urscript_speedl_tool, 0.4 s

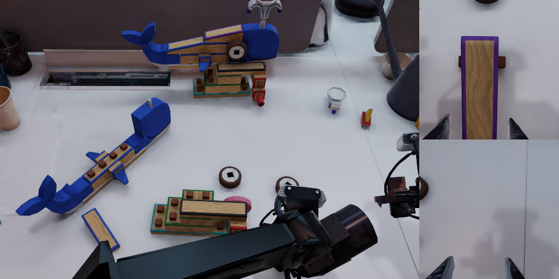R 341 539 333, -5 82 57, 100 -1 9, 40. L 155 632 281, 8 87 49, 99 0 -17, 46. Camera 707, 1 77 64, 100 -1 0

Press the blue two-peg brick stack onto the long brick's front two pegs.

speedl(in_tool([0.000, 0.000, 0.000, 0.00, 0.00, 0.00]), a=5) # right
rq_move(142) # right
speedl(in_tool([0.000, 0.000, 0.068, 0.00, 0.00, 0.00]), a=5) # left
rq_move(125) # left
